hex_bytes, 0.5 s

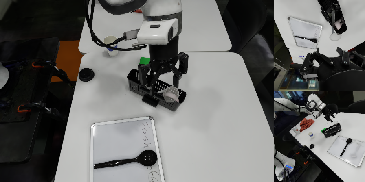R 80 410 209, 11 88 -45, 93 7 36, 78. Camera 666, -1 89 45, 100 1 0

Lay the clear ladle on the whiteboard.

9719F76F693978DA071D1
